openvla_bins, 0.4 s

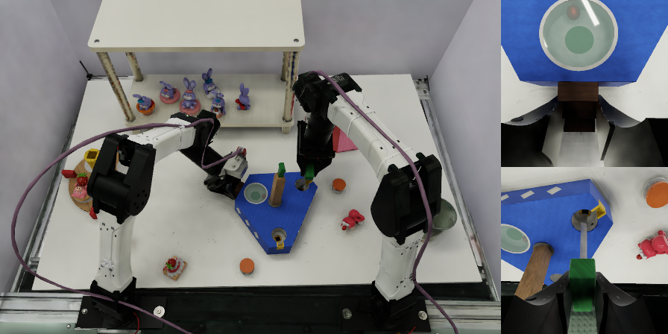R 141 4 923, -6 48 88, 100 10 1, 20. L -38 63 1026, 73 61 31, -43 76 -49, 32. Camera 942, -1 -53 -85

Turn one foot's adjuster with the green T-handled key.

128 128 129 128 128 128 17 128 128 128 128 128 128 62
